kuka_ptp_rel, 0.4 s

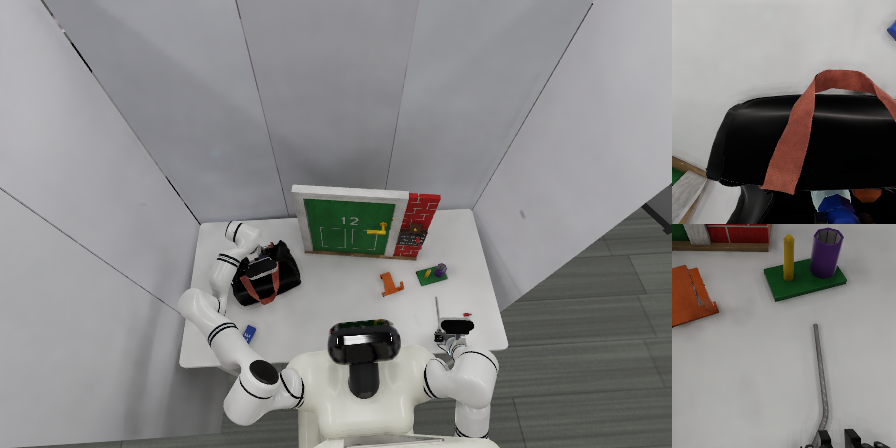R joints -51 121 -99 -119 -154 -53 161, 189 -321 45, 50 -4 -87, -7 -100 0, 16. L joints -51 -79 108 63 121 87 -41, 456 316 188, 20 6 -98, -31 95 0, 28. Camera -85 50 1371, 49 -1 -87, -6 -100 -2

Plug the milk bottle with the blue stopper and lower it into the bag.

R: GRIP(15.9)
L: PTP_REL {A1 0.20, A2 -3.28, A3 1.37, A4 -5.68, A5 1.78, A6 -5.00, A7 2.59}
L: GRIP(0.0)
